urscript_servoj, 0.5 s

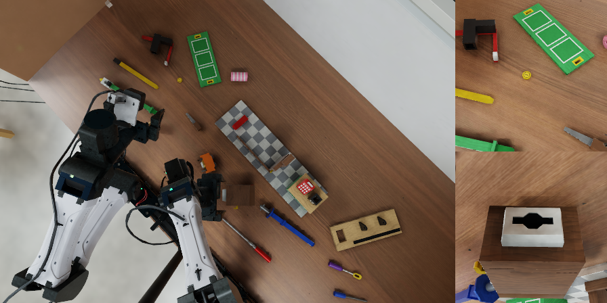R joints 69 119 86 -70 28 -62, 188 36 71, 36 -35 -87, 70 71 0, 88. L joints 25 32 38 -42 0 1, 210 345 222, 73 35 -59, 43 -90 -1, 93. Camera 236 56 911, 7 8 -99, 72 -69 -1
servoj([1.2034, 2.0717, 1.4962, -1.2302, 0.4804, -1.0896]) # right
rq_move(13) # right
servoj([0.4323, 0.5587, 0.6604, -0.7268, 0.0067, 0.0097]) # left
rq_move(0) # left

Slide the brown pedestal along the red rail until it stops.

servoj([1.1658, 2.0776, 1.4224, -1.1452, 0.4860, -1.1257]) # right
rq_move(15) # right
servoj([0.4339, 0.5589, 0.6608, -0.7272, 0.0067, 0.0097]) # left
